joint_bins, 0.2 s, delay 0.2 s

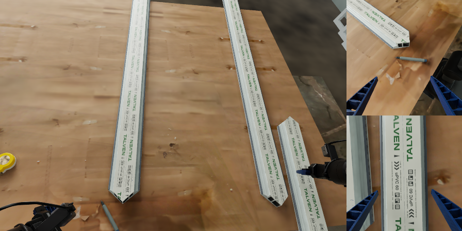R joints -22 -89 9 -79 96 -73 96, 409 -549 69, 33 -6 -94, -15 -99 1, 100. L joints 29 68 54 -115 -63 -85 -41, 270 370 152, 41 -53 -74, -79 -61 0, 100. Camera 145 203 941, 53 -18 -83, -9 -98 15

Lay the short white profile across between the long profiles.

129 131 130 129 131 132 128 255 128 128 128 128 128 128 128 255
